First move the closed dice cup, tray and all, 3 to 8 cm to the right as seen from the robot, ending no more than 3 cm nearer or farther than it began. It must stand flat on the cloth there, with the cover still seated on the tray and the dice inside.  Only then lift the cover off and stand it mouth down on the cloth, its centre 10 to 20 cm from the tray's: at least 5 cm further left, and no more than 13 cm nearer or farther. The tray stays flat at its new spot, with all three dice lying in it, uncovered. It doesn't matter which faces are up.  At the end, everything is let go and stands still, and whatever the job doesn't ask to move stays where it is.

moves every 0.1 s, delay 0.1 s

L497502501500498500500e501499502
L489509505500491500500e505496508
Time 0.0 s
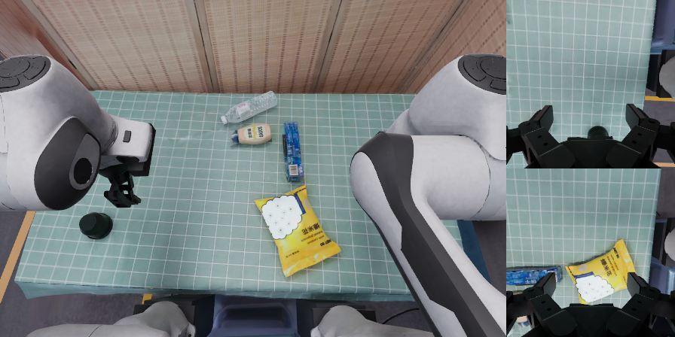C568 R562639290501600500496500400085e557556172 L436641294501600498499498400085e432555178

L475520511500481500500e509493517
L459534515500469501500e514488529
L443550516499458501500e516484543
L430563512498450500500e514481555
L421572505497444500500e508481564
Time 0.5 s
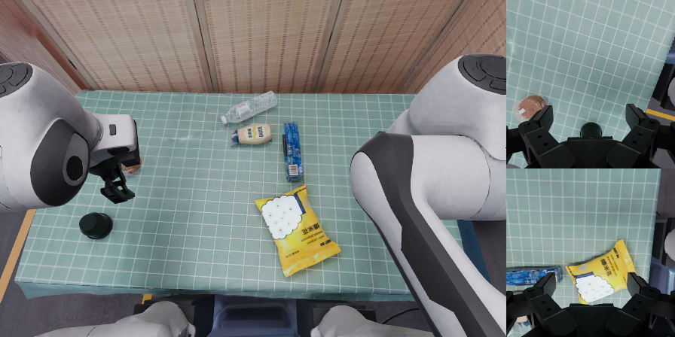C568 R562639290501600500496500400085e557556172 L425647299501600501529501404085e435553183

L416576496497441500500e501483569
L416577486497439500500e492486570
L420575477498440500500e484490567
L427570469498442500500e478494561
L438564464498447500500e474498552
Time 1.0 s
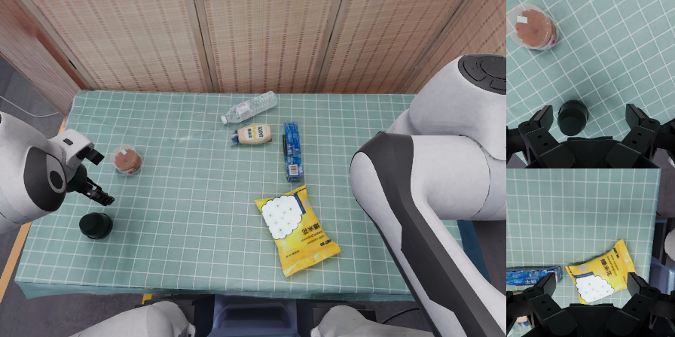C568 R562639290501600500496500400085e557556172 L394672297500600502586501449085e436548204

L450555464498454500500e473500543
L463544468499463500500e476501533
L477531477499474500500e482502523
L489519486499485500500e489501513
L498511493499492500500
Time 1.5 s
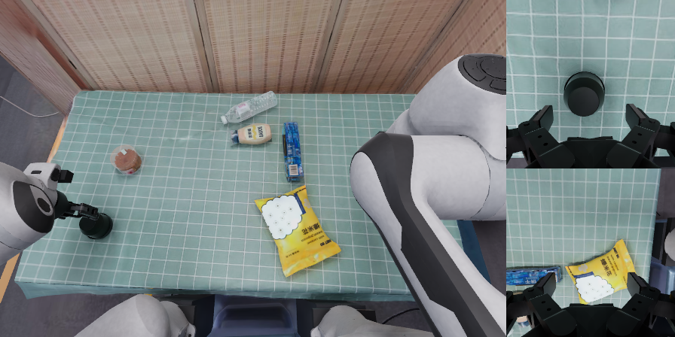C568 R562639290501600500496500400085e557556172 L376688286500600501600500497085e429548217

L502506497499496500500
L502505498499497500500
L502505498
L502505498
L502505498
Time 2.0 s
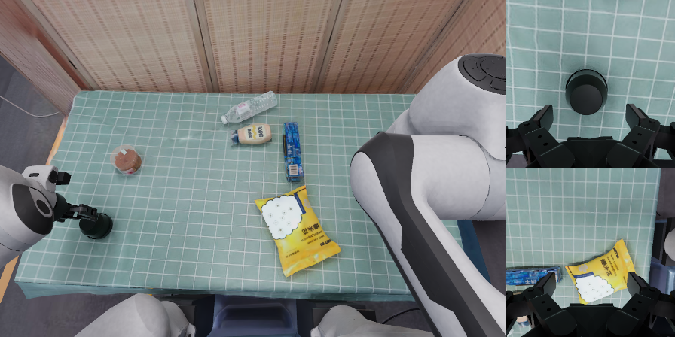C568 R562639290501600500496500400085e557556172 L375689285500600500600500501085e428548219

L502505498
L501504498
L500503499
hold
hold
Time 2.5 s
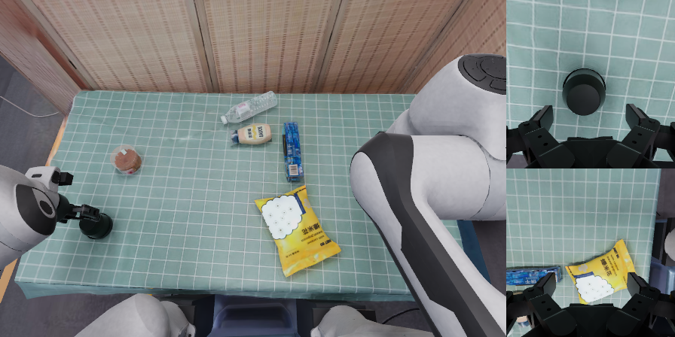C568 R562639290501600500496500400085e557556172 L376691285500600500600500503085e428548219

hold
hold
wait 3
L498506500
L497513500
L495526500
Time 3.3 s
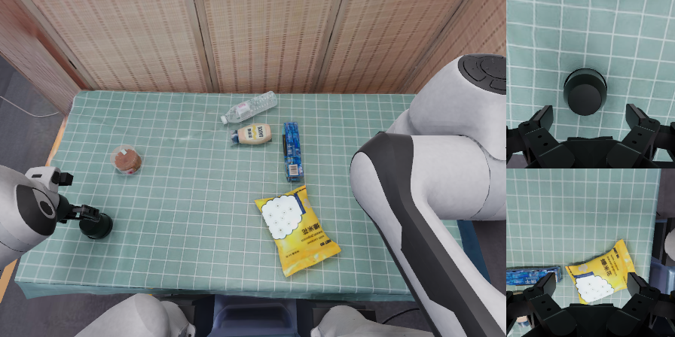C568 R562639290501600500496500400085e557556172 L375691285500600500600500503085e427548220

L494538499
L495546499
L496549499
L501545500
L504539501
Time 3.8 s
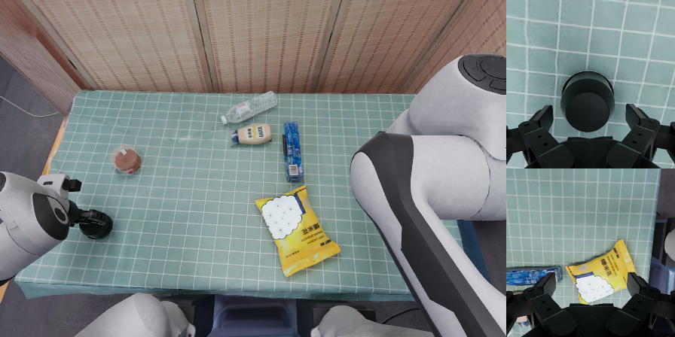C568 R562639290501600500496500400085e557556172 L375703285499600500600501503085e419551230

L511525503
L517513506
L522504507
L526499507
L530497504
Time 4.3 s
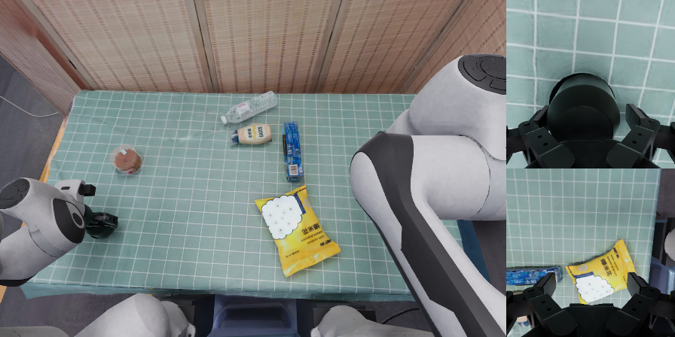C568 R562639290501600500496500400085e557556172 L379712285500600499600500503085e414554238

L530497501
L523495499
L520494499
L517492499
L516492499
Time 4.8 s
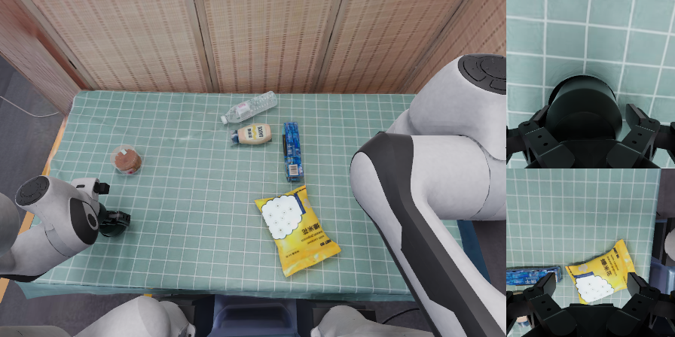C568 R562639290501600500496500400085e557556172 L388713286501600499600499502085e416554239

L509492498
L503492498
L497492498
L493492498
L490492498
L491492498
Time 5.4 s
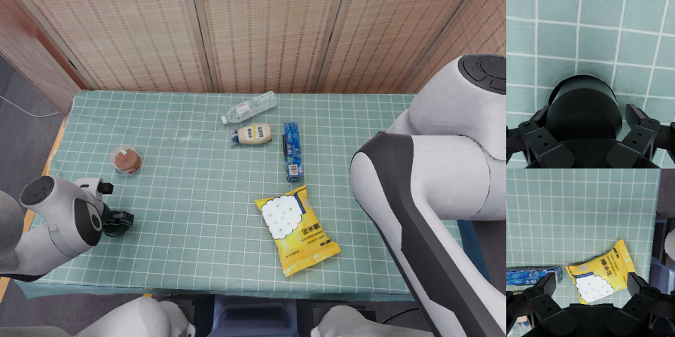C568 R562639290501600500496500400085e557556172 L390713286500600499600500503085e417554239

L492492498
L493492499
L494492499
L494492499
L494492499
L495493499
L497495498
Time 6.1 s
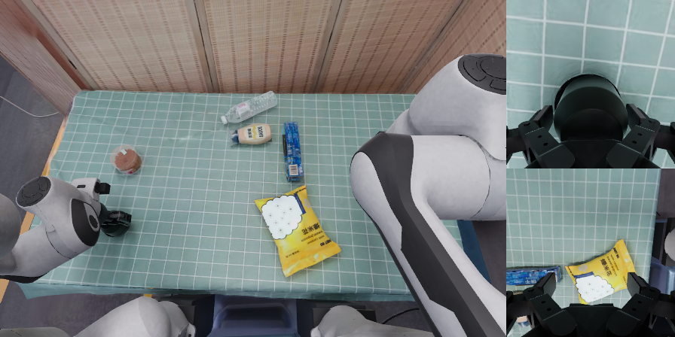C568 R562639290501600500496500400085e557556172 L388712286500600500600500504085e417553238

L500497498
L502499498
L503501498
L503502499
L503502499
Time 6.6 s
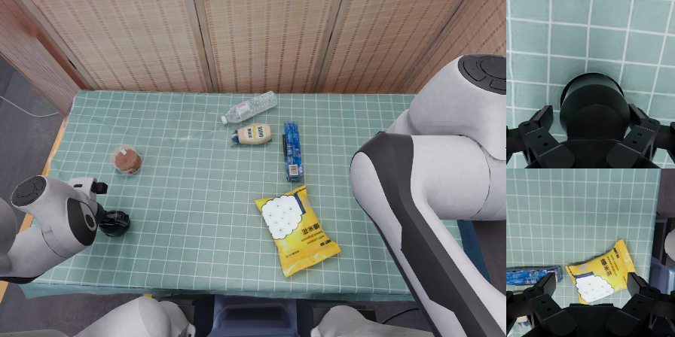C568 R562639290501600500496500400085e557556172 L387711286500600500600500502085e418553237

L502502499
L502501500
hold
hold
hold
hold
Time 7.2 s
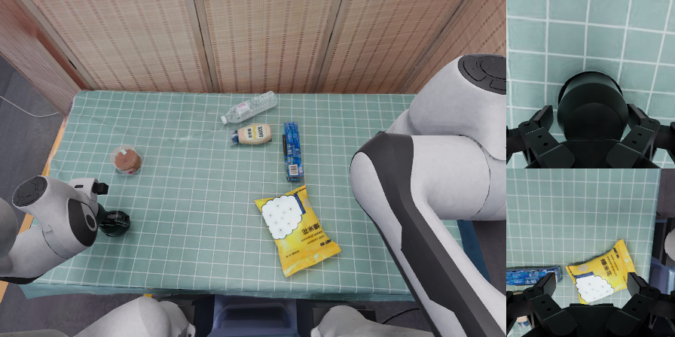C568 R562639290501600500496500400085e557556172 L387711285500600499600500502085e418553237

hold
hold
L500501501501499500460
L500501500501499500460
L500501501501499500460
L500501501501500500460
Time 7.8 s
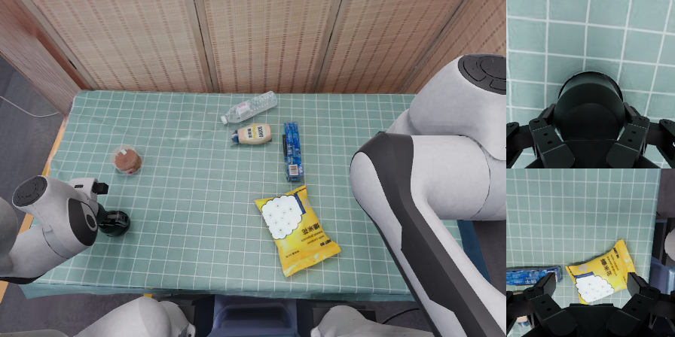C568 R562639290501600500496500400085e557556172 L387711285500600500600500503071e418553237

L500501501500500500460
L500501501500501500460
hold
hold
hold
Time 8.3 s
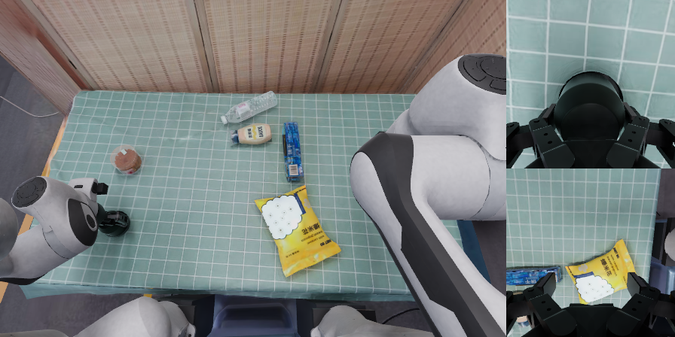C568 R562639290501600500496500400085e557556172 L387711285500600500600500503071e418553236

hold
L500495501
L500489501
L500476500
L500464500
L499459500
L499458500
L500469498
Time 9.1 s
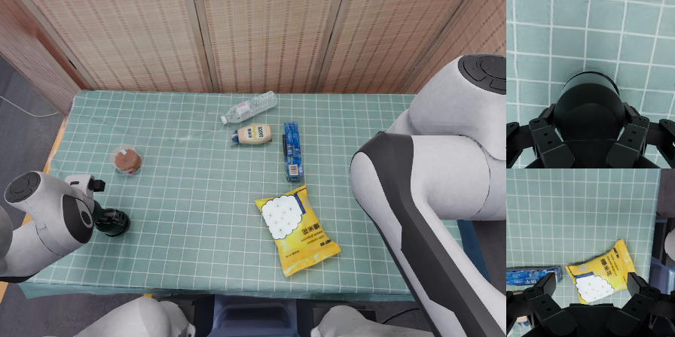C568 R562639290501600500496500400085e557556172 L387705286500600500600500502071e421551231

L502480496
L503490495
L504495494
L503496495
L502495496
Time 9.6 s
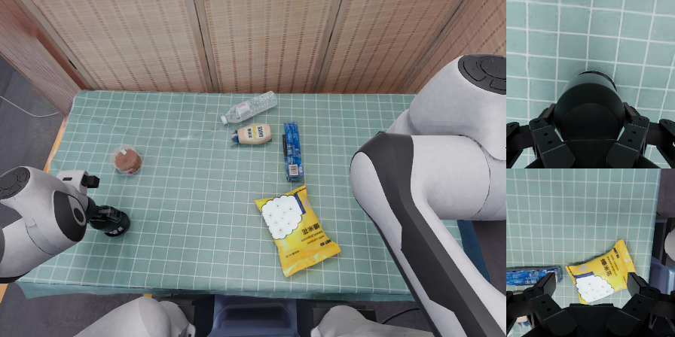C568 R562639290501600500496500400085e557556172 L387700286499600500600501502071e426549225

L502495497
L501495498
L500496498
L500497499
hold
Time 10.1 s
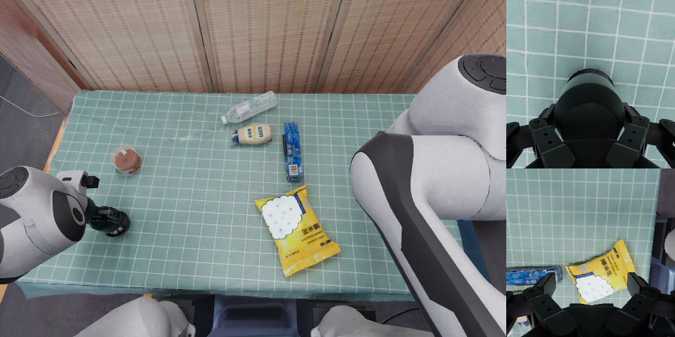C568 R562639290501600500496500400085e557556172 L388699286500600500600500502071e426549224

hold
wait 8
L491501500
L483501500
L468501500
L455502501
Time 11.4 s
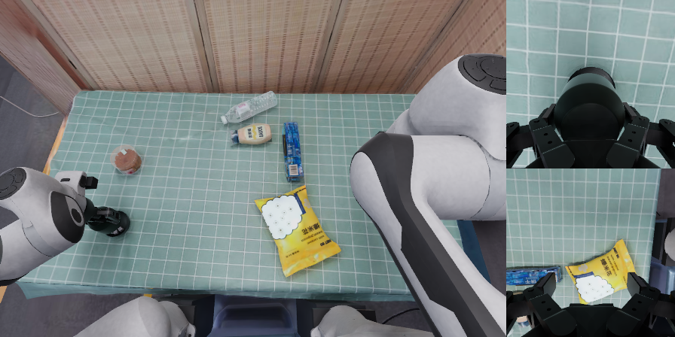C568 R562639290501600500496500400085e557556172 L386698285500600500600500502071e426549223

L452502502
L448506503
L447508504
L447510504
L448517504
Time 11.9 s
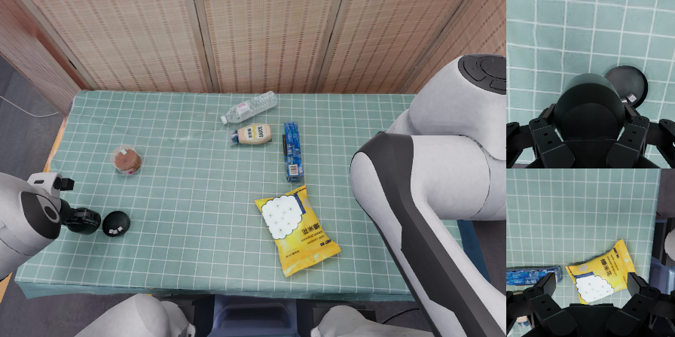C568 R562639290501600500496500400085e557556172 L371697284499600502600501502071e422549225

L452522504
L458525504
L469522504
L477523505
L483523505
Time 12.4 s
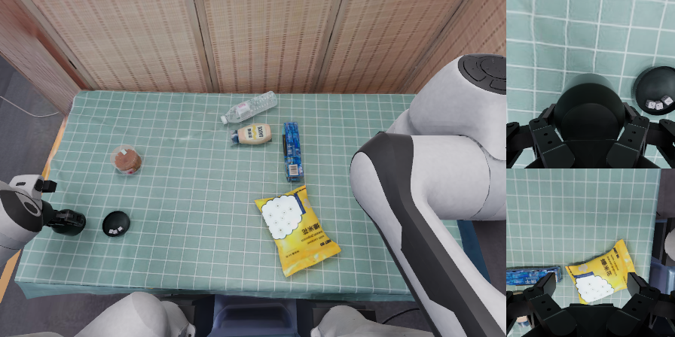C568 R562639290501600500496500400085e557556172 L359701284500600500600500502071e413553233

L486523505
L487521504
L487519504
L487515504
L488514504
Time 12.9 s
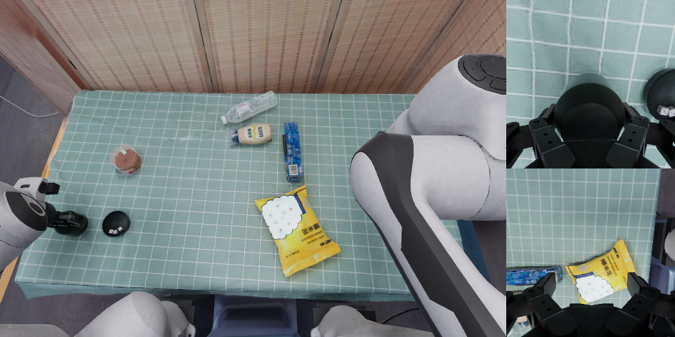C568 R562639290501600500496500400085e557556172 L357707285501600500600499502071e409555237

L489514504
L490515504
L491515504
L491513505
L491511505
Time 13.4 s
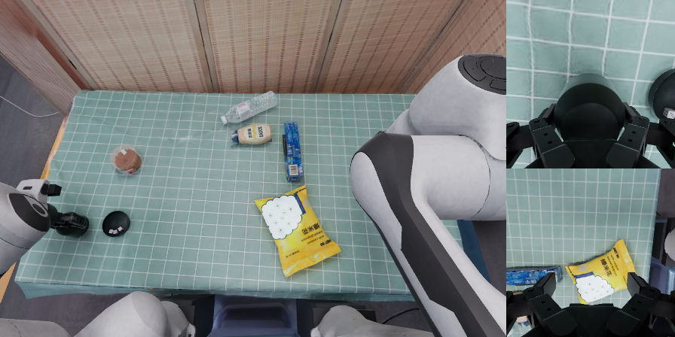C568 R562639290501600500496500400085e557556172 L356710284501600500600499502071e407556239

L491509506
L491507505
L491506505
L491506505
L492506504
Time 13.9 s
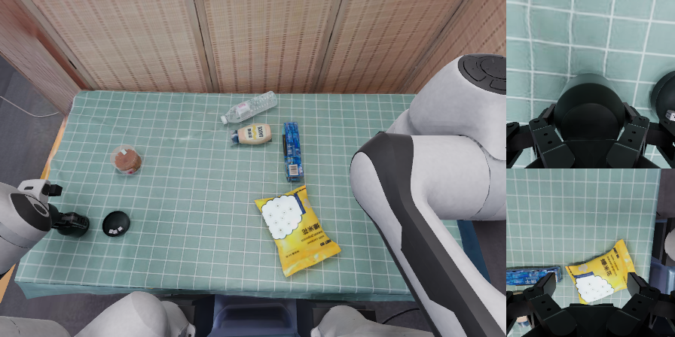C568 R562639290501600500496500400085e557556172 L356711285500600500600500502071e406557240

L495506503
L498504502
hold
hold
hold
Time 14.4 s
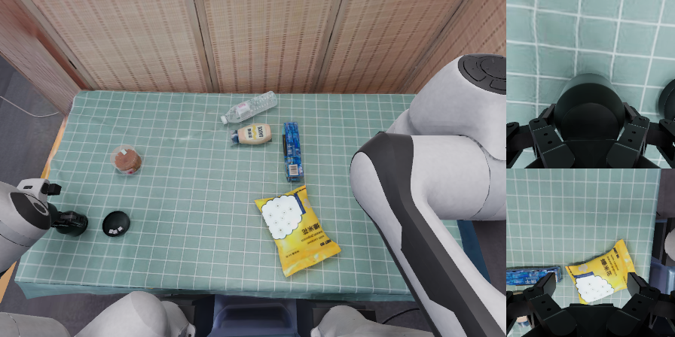C568 R562639290501600500496500400085e557556172 L354712286500600500600500502071e405558242

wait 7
L501501499500499500514
L501501499500499500514
L501501499500499500514
L501501500500500500510
L500498500
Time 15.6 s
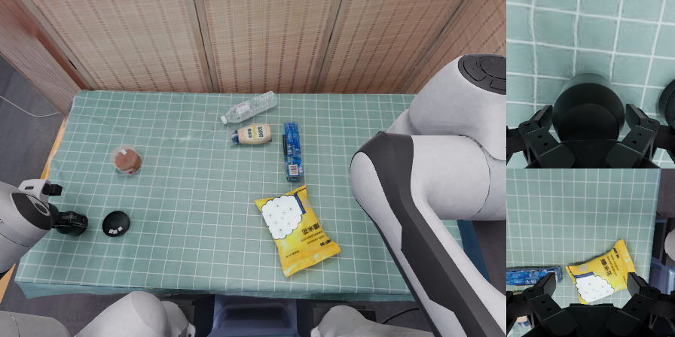C568 R562639290501600500496500400085e557556172 L354713286500600500600500502085e404559242

L499495501
L498493501
L498493501
L499493501
L499494500
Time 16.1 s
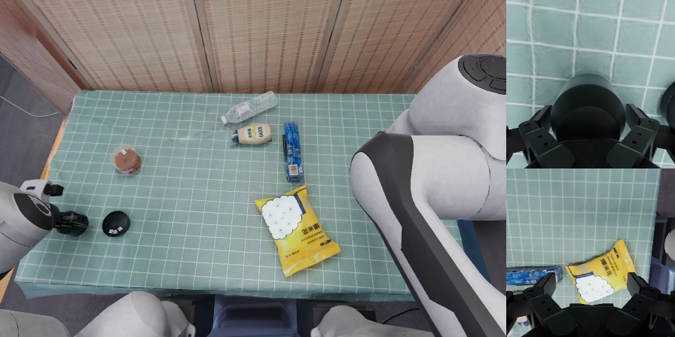C568 R562639290501600500496500400085e557556172 L354713286500600500600500502085e404559243

L500495499
L501490498
L502486497
L502474497
L502463496
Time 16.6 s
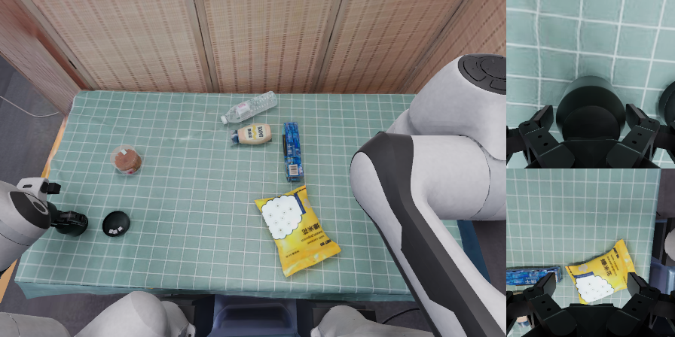C568 R562639290501600500496500400085e557556172 L354711287500600501600500502085e406558241

L502451495
L503442495
L504442494
L504445493
L504458492
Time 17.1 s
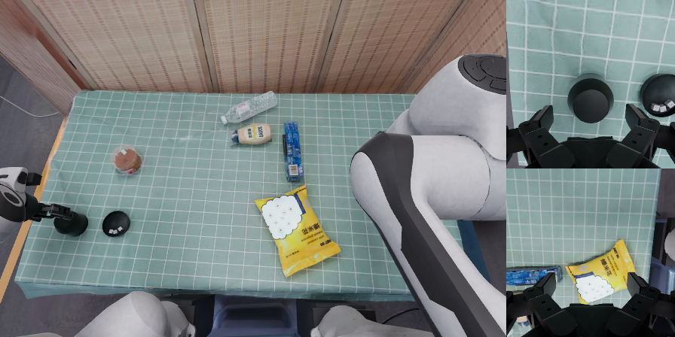C568 R562639290501600500496500400085e557556172 L353693288501600502600499503085e415552230

L504471491497500502500
L503486491497500502500
L502497491497500502500
L502504491497500501500
L502506491496501501500
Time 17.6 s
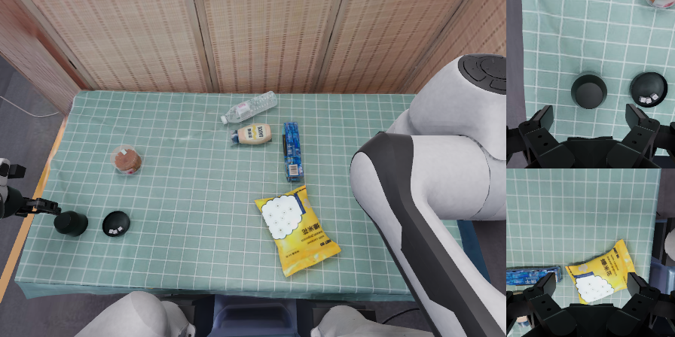C568 R562639290501600500496500400085e557556172 L354682288501600503600499503085e422549222

L502506492497501501500
L501505492497501501500
L501504494497500501500
L501503497
hold
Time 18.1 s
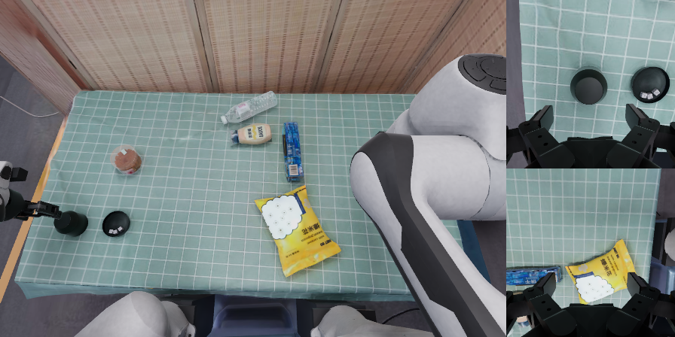C568 R562639290501600500496500400085e557556172 L354683286500600500600500503085e422549222

hold
hold
hold
hold
hold
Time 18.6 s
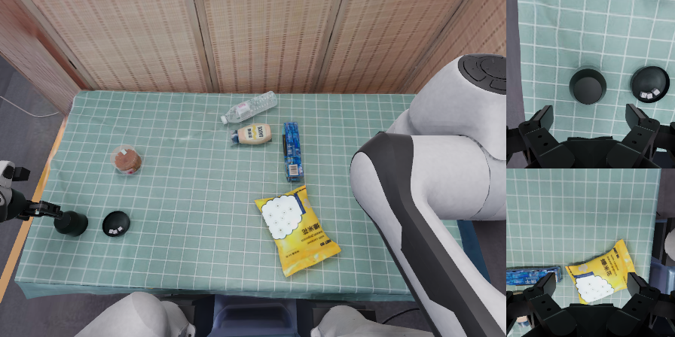C568 R562639290501600500496500400085e557556172 L354683286500600500600500503085e422549222

hold
hold
hold
hold
hold
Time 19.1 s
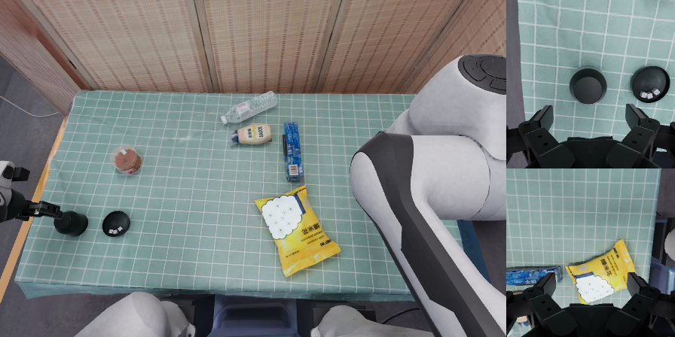C568 R562639290501600500496500400085e557556172 L354683286500600500600500503085e422549222

hold
hold
hold
hold
hold
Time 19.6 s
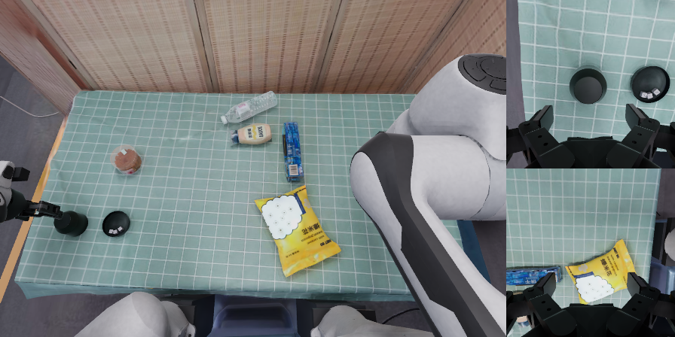C568 R562639290501600500496500400085e557556172 L354683286500600500600500503085e422549222

done
